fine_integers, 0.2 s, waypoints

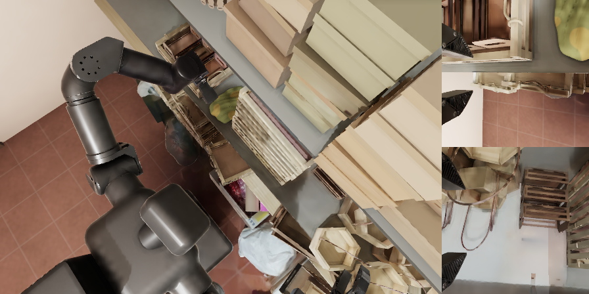R 390 -446 673, 94 16 -31, 29 11 95, 82. L 409 463 538, 0 44 -90, -100 0 0, 46. Camera 156 -89 1531, 18 22 -96, 78 -63 0
38959,-44588,67314,12774,16064,11174,8222,40867,46304,53762,-19736,19631,4561,4560

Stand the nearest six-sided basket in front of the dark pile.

39861,-44739,66138,12822,16025,11238,5648,40870,46297,53767,-19716,19643,4544,4600
